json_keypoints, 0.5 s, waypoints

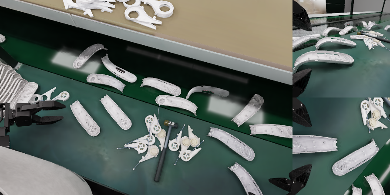R 235 -586 89, 25 24 -94, 71 -71 0, 85. L 255 185 90, 50 -72 -49, -36 34 -87, 85. Camera 146 -204 759, 38 13 -91, 33 -95 0
{"right": {"points": [205.7, -615.1, 201.1, 198.2, -548.7, 88.5, 272.4, -622.8, 88.7]}, "left": {"points": [194.5, 271.1, 148.5, 235.7, 202.9, 44.6, 273.4, 167.4, 135.5]}}

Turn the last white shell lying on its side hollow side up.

{"right": {"points": [206.9, -614.2, 222.4, 198.9, -548.1, 109.7, 273.4, -622.1, 109.8]}, "left": {"points": [194.8, 271.5, 148.4, 235.7, 202.9, 44.5, 273.6, 167.6, 135.9]}}
